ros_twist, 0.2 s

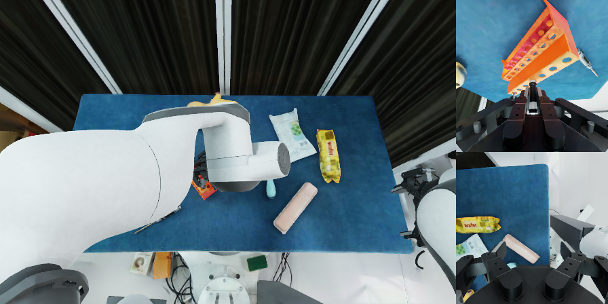R 305 -374 301, -2 -1 -100, -100 1 2, 85. L 431 118 127, 13 69 -71, -98 19 0, 11. Camera 197 5 833, 39 1 -92, 6 -100 2

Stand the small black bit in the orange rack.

right_twist: {linear: {x: 0.000, y: 0.000, z: 0.000}, angular: {x: 0.00, y: 0.00, z: 0.00}}
right_gripper: {position: 0.085}
left_twist: {linear: {x: 0.000, y: 0.000, z: 0.000}, angular: {x: 0.00, y: 0.00, z: 0.00}}
left_gripper: {position: 0.031}
